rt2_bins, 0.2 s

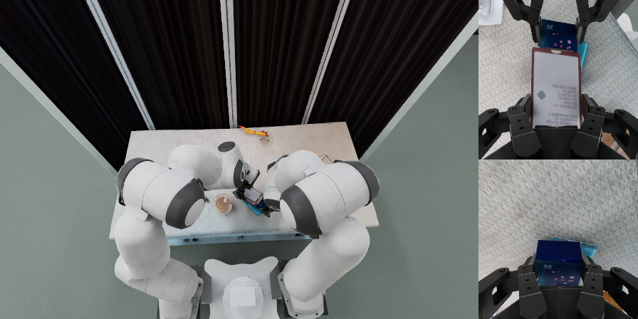R 312 -135 34, 26 39 -88, -83 56 0, 46. L 370 -53 64, -18 -24 -95, -83 56 2, 58. Camera -97 -4 1168, 51 -2 -86, -5 -100 -1

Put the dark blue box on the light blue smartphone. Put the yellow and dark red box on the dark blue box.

0 128 128 128 128 128 128 164 128 128 128 128 128 128 130
